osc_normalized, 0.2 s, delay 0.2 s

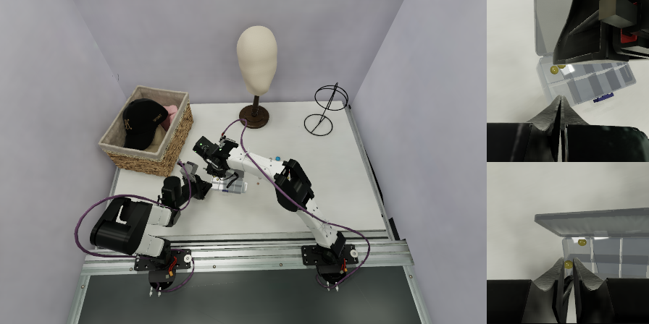R 326 119 60, 44 10 -89, -29 -92 -24, 10. L 283 145 40, 72 -61 -32, -50 -78 38, 0. Camera -170 16 945, 53 -1 -85, -3 -100 0

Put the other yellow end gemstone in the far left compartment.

[-0.003, -0.004, -0.048, -0.011, 0.009, -0.003, 1.00, 0.000, 0.000, 0.000, 0.000, 0.000, 0.000, 1.00]
